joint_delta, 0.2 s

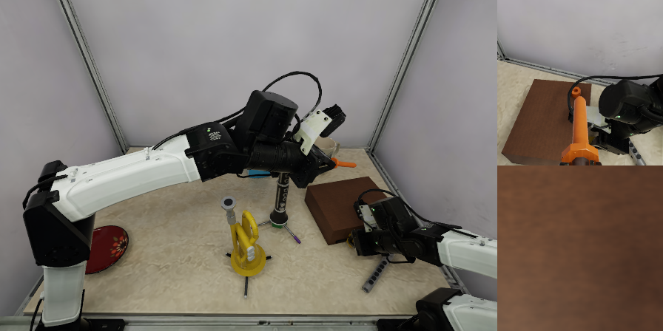R joints 24 58 20 -19 7 11, 232 -321 36, 55 11 -83, 18 -98 -1, 45. L joints -70 115 122 -30 0 0, 208 -153 352, 32 -87 -38, -94 -35 0, 9. Camera -170 7 659, 77 0 -64, 0 -100 0

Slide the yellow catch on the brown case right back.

R529484510461517525501 L500500500500500500493
